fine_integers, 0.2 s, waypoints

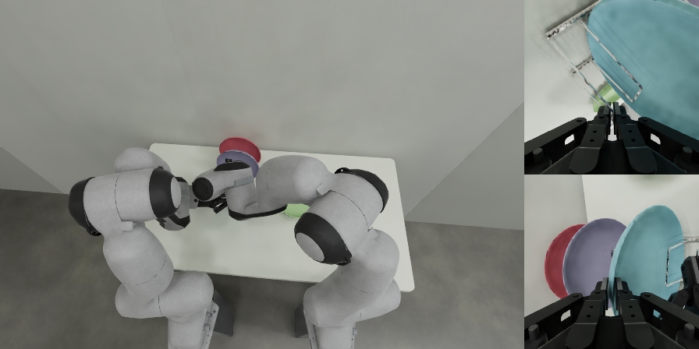R 472 123 192, 63 -12 -77, -76 14 -64, 8. L 408 123 98, 22 -87 -45, 78 -12 61, 3. Camera -115 -35 1181, 51 3 -86, 3 -100 -2
47225,12252,19213,-16706,20037,-7297,757,40777,12279,9765,17719,10417,-3566,331

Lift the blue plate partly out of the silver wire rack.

47131,12313,18789,-16652,19986,-7349,2129,40777,12279,9765,17719,10417,-3566,8
